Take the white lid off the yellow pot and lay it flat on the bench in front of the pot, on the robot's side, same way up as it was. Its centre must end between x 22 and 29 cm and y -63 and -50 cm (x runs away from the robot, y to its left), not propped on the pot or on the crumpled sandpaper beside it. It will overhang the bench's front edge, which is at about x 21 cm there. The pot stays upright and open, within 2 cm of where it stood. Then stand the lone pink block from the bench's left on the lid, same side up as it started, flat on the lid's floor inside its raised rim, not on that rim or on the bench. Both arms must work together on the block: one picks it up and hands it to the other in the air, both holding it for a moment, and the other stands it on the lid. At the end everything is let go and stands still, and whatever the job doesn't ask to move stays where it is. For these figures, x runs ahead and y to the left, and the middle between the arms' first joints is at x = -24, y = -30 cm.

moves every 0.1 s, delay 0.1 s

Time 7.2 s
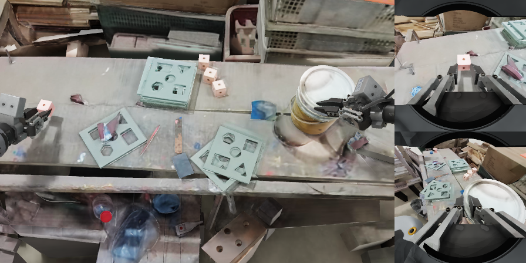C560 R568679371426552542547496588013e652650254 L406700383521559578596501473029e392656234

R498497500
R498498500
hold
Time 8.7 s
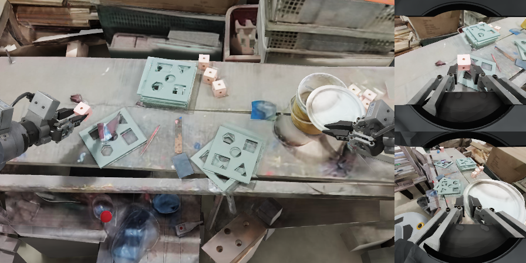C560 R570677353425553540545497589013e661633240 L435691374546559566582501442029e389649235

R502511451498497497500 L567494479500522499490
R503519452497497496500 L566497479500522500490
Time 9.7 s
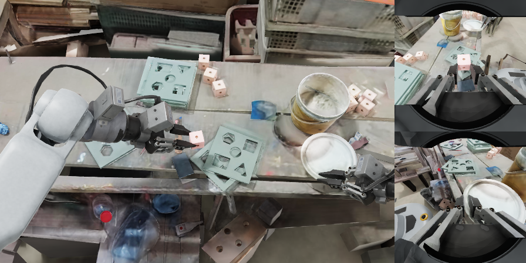C560 R571703338425555536541498591013e662628234 L504689353580559511513501401029e404656264

R502518505 L562501481500521500490
R502516503 L563500482500521500490
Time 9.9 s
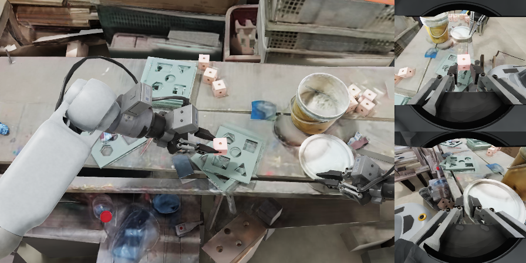C560 R571707339425555536541498591013e661634234 L517689349581559498496501400029e411657273

R503513501 L557500483499519500490
R502511500 L553501485499518501490
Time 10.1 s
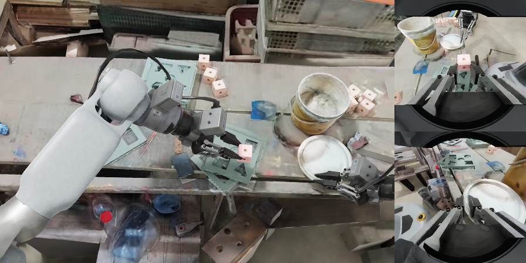C560 R571710340425555536542498591013e661637235 L533688344579558482477501403029e421657284

R502507500 L537502491500513501490
R501506499 L527501495500508500490e521486519
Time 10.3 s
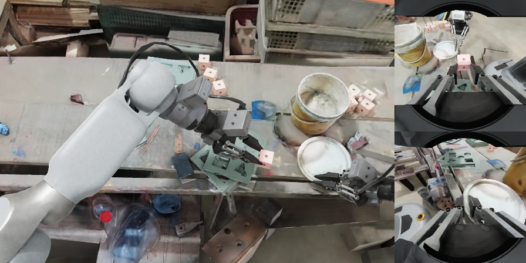C560 R571711340425555536542498591013e660638235 L543688341577558473466501406029e428655289

R502504500 L509502501e506488509
R501503499 L503501502
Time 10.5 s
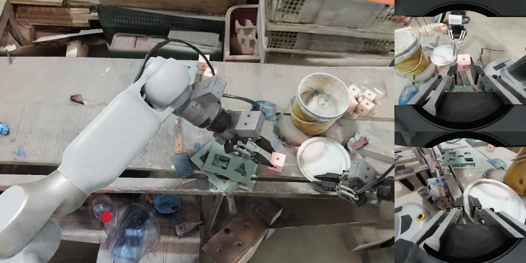C560 R571711340425555536542498591013e660638235 L545689341576558471464501407029e431654291

R502502500
R501502499
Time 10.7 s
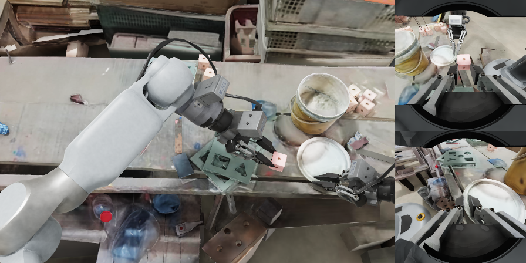C560 R571712340425555536542498591013e660638235 L545689341576558471464501407029e431653292

R501502499
R501502499
R501502500
hold
R501501500500501500514
R500501500500501500514
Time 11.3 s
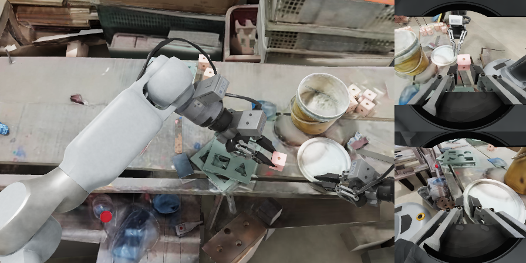C560 R571712340425556536542498591016e660638235 L545689341576558471464501407029e431653292

R499500499500500500511
hold
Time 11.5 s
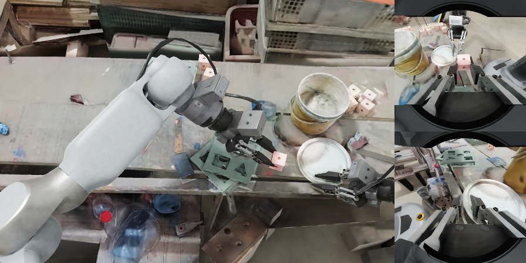C560 R571712340425556536543498590025e660638234 L545689341576558471464501407029e431653292

hold
hold
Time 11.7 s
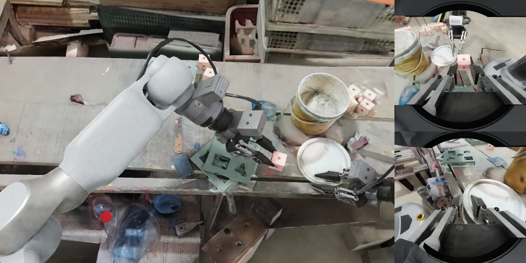C560 R571712340425556536542498591026e660638234 L545689341576558471464501407029e431653292

hold
R500489500
R500477500
R490461500500498500508
